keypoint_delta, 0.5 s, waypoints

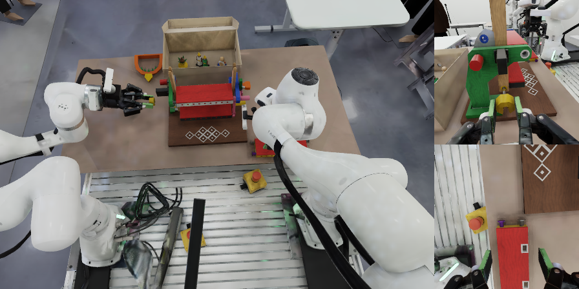R 166 843 430, -13 99 1, -6 -1 100, 76. L -263 815 570, 97 24 5, 6 -3 -100, 30. Camera 939, -1 90 43, 100 1 0

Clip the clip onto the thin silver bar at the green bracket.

R514531501531499489533504502 L547514504499503530502501470
